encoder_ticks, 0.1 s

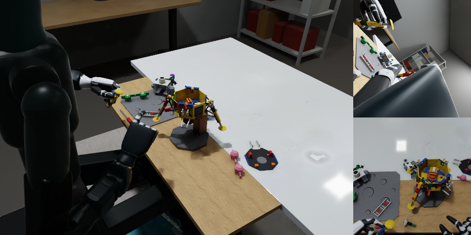R joints 13 -19 29 -23 -73 -6 -39, 272 -64 197, 53 82 20, 31 -41 86, 34, tips -29 54 215, -22 103 208, -28 67 143, -46 80 131, -69 90 130. L joints 11 16 15 -32 -5 7 -49, 256 124 178, 12 -99 5, 98 11 -16, 12, tips 9 78 217, 3 111 213, 16 74 153, 34 84 140, 58 94 142. Camera -34 -789 747, 42 69 -58, 85 -52 -1
2194,1836,2374,1787,1220,1981,1609,34,-29,54,215,-22,103,208,-28,67,143,-46,80,131,-69,90,130,2177,2230,2221,1684,1988,2132,1495,12,9,78,217,3,111,213,16,74,153,34,84,140,58,94,142

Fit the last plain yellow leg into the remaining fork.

2171,1840,2397,1803,1273,1970,1626,41,-29,54,215,-22,103,208,-28,67,143,-46,80,131,-69,90,130,2180,2248,2281,1691,1917,2158,1505,0,9,78,217,2,112,213,16,74,153,34,84,140,58,94,142
